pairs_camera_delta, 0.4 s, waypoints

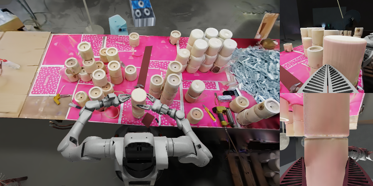R 10 51 1336, -89 -39 24, -46 78 -42, 115. L -80 27 1355, 89 -23 40, 40 81 -43, 0. Camera 1525, 0 -47 -88

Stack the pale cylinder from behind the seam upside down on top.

R: position x=-1 y=+5 z=+0 rotation rx=-0.3 ry=+0.2 rz=-0.8 grip=+5 | L: position x=-1 y=+1 z=+0 rotation rx=-0.1 ry=+0.1 rz=+0.6
